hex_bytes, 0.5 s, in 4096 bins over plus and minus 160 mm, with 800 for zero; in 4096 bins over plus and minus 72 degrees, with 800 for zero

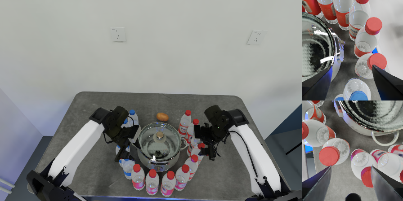R 224 639 334, -26 96 3, 15 1 99, 53. L -58 634 306, 53 82 -19, -32 -2 -95, 55. Camera 890, 1 71 70, 100 -1 0

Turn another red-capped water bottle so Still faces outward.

75B9317ED7E880787361FCF18D0BA86A770DA7262D
